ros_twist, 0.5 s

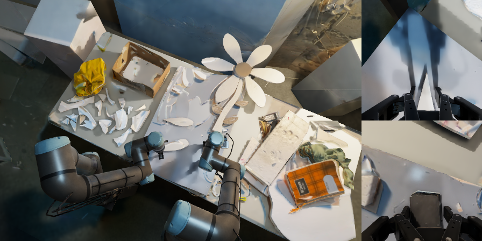R 485 -152 52, -2 -1 -100, -93 -36 2, 76. L 353 115 59, -3 -1 -100, 79 61 -3, 44. Camera 231 -69 1481, 23 10 -97, 42 -91 1

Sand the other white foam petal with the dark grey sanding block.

right_twist: {linear: {x: 0.003, y: 0.000, z: 0.002}, angular: {x: 0.00, y: 0.00, z: 0.02}}
right_gripper: {position: 0.065}
left_twist: {linear: {x: 0.001, y: -0.001, z: 0.002}, angular: {x: 0.00, y: 0.00, z: 0.00}}
left_gripper: {position: 0.022}
